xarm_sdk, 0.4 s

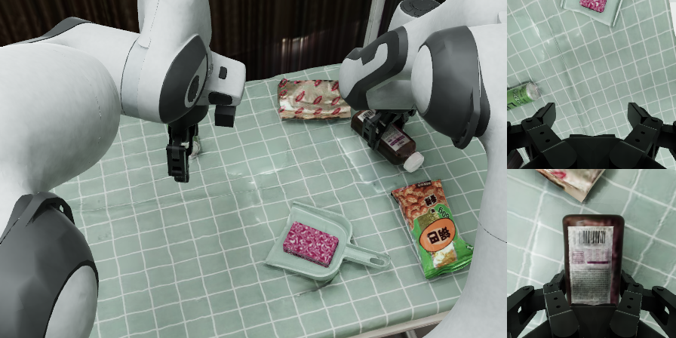R 594 -356 27, 0 0 -100, 46 -89 0, 57. L 458 46 235, 0 3 -100, -96 27 1, 85. Camera -145 49 1019, 58 -10 -81, -18 -98 0
right.set_servo_cartesian([594.0, -355.7, 26.7, -179.8, -0.3, 27.2])
right.set_gripper_position(575)
left.set_servo_cartesian([458.3, 45.9, 234.7, 179.6, 1.8, -106.0])
left.set_gripper_position(850)

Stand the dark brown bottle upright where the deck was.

right.set_servo_cartesian([586.2, -326.7, 91.0, -174.4, 5.4, 21.9])
right.set_gripper_position(177)
left.set_servo_cartesian([474.5, 122.2, 290.1, 180.0, 0.0, -101.9])
